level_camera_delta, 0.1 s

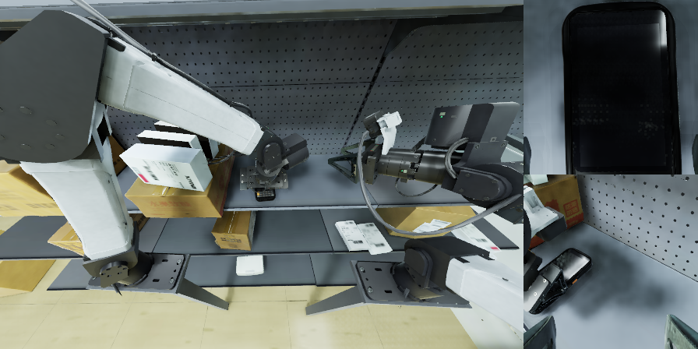R 198 236 303, -64 35 68, 73 1 68, 65. L -6 376 342, -9 86 50, 100 6 8, 97. Camera 417, -1 70 71, 100 2 0

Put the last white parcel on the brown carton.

R500500500500500500501 L500447488503498497501
